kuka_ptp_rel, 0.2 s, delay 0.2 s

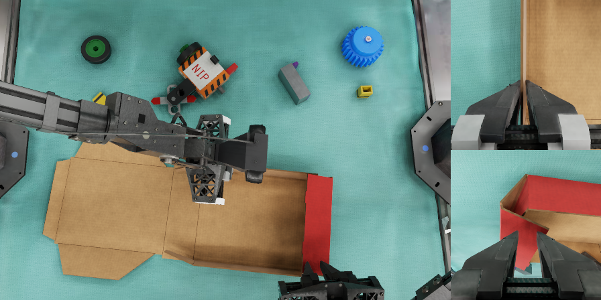R joints 45 23 6 -19 80 -41, -211 -156 86, 45 2 -89, -4 100 1, 18. L joints -4 21 19 2 24 0, -28 -14 42, -1 -43 -90, -100 9 -3, 3. Camera -160 13 786, 22 -2 -98, -1 -100 2

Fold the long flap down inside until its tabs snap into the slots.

R: PTP_REL {A1 0.17, A2 0.04, A3 0.04, A4 -0.34, A5 0.00, A6 0.31}
R: GRIP(18.4)
L: GRIP(0.0)
